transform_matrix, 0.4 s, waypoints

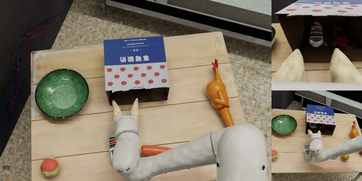R 653 -1 55, 92 -10 -39, -11 -99 0, 77. Camera 199 44 1253, 38 -7 -92, -18 -98 0
matrix: 0.387 -0.106 0.916 0.653 -0.045 -0.994 -0.095 -0.001 0.921 -0.004 -0.390 0.055; gripper: 0.077

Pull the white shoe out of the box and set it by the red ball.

matrix: 0.387 -0.105 0.916 0.752 -0.042 -0.994 -0.096 -0.011 0.921 -0.002 -0.389 0.026; gripper: 0.076
